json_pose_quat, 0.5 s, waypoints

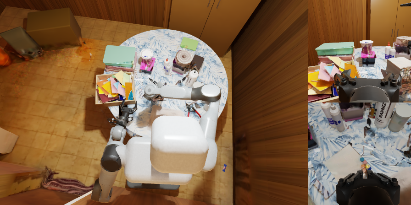R 499 -26 158, 35 -24 -90, -58 -82 0, 12. L 415 211 203, 95 -16 -25, -17 -99 0, 89. Camera -13 34 1338, 34 0 -94, 4 -100 2
{"right": {"position": [0.499, -0.026, 0.158], "rotation": [0.065, 0.930, -0.295, 0.209], "gripper": 0.012}, "left": {"position": [0.415, 0.211, 0.203], "rotation": [0.050, 0.788, -0.067, 0.609], "gripper": 0.089}}

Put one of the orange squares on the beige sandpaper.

{"right": {"position": [0.496, -0.025, 0.176], "rotation": [0.067, 0.931, -0.294, 0.208], "gripper": 0.005}}
